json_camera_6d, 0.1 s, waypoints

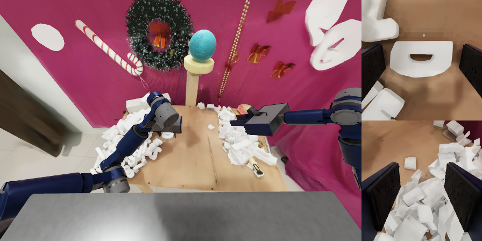R 253 -1 561, -47 4 88, 76 -50 42, 42. L -68 72 641, 2 44 90, 100 7 -6, 74. Base. Head 0 49. Camera 550, 0 -66 -75
{"right": {"position": [0.253, -0.001, 0.561], "rotation": [-0.454, -0.867, -0.204, 0.759, -0.497, 0.420], "gripper": 0.042}, "left": {"position": [-0.068, 0.072, 0.641], "rotation": [0.089, -0.895, 0.437, 0.996, 0.070, -0.061], "gripper": 0.074}, "base": [0.000, 0.000, 0.000], "head": [0.000, 0.849]}

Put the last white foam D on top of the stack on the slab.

{"right": {"position": [0.253, -0.001, 0.562], "rotation": [-0.454, -0.867, -0.205, 0.761, -0.497, 0.417], "gripper": 0.042}, "left": {"position": [-0.070, 0.072, 0.641], "rotation": [0.088, -0.896, 0.436, 0.996, 0.068, -0.061], "gripper": 0.070}, "base": [0.000, 0.000, 0.000], "head": [0.000, 0.843]}
